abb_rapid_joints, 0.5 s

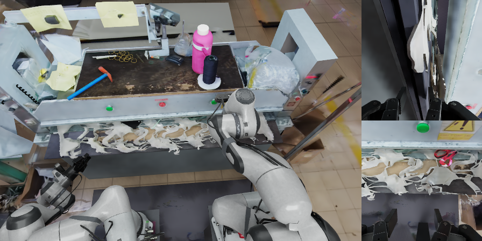R joints 3 -39 -2 -152 -2 129 0, 411 -245 386, 28 1 -96, 1 -100 0, 60. L joints -73 -76 138 -106 -38 125 57, 441 590 22, 83 -55 -12, 10 -7 99, 38. Camera -133 4 1296, 53 -3 -84, -7 -100 -1
T_ROB_R: MoveAbsJ [3.2,-39.3,-2.5,-152.0,-1.8,128.5,0.3], vmax, fine, tool0;
T_ROB_R: g_MoveTo 60.3;
T_ROB_L: MoveAbsJ [-72.9,-75.9,138.1,-105.6,-38.1,124.6,56.5], vmax, fine, tool0;
T_ROB_L: g_MoveTo 38.2;

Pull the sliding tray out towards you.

T_ROB_R: MoveAbsJ [2.3,-42.6,-3.3,-154.4,-2.3,126.6,-0.3], vmax, fine, tool0;
T_ROB_R: g_MoveTo 60.4;
T_ROB_L: MoveAbsJ [-61.8,-70.7,142.8,-111.6,-30.9,116.2,58.1], vmax, fine, tool0;
T_ROB_L: g_MoveTo 0.1;
